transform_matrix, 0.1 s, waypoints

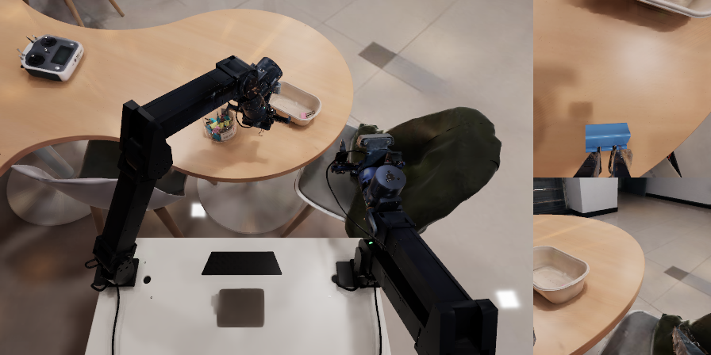R 291 -290 155, 99 4 -15, 4 -100 0, 87. L 382 -41 104, 22 -20 -96, -37 -92 11, 9. Camera -186 -33 826, 49 -2 -87, 0 -100 3
right matrix: 0.147 0.040 0.988 0.291 0.002 -0.999 0.040 -0.290 0.989 -0.004 -0.147 0.155; gripper: 0.087
left matrix: 0.903 -0.371 0.215 0.382 -0.332 -0.922 -0.197 -0.041 0.272 0.106 -0.957 0.104; gripper: 0.009

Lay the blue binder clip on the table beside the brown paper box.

right matrix: 0.149 0.041 0.988 0.291 0.007 -0.999 0.040 -0.289 0.989 0.001 -0.150 0.156; gripper: 0.088
left matrix: 0.902 -0.374 0.217 0.379 -0.342 -0.924 -0.173 -0.073 0.265 0.082 -0.961 0.086; gripper: 0.002
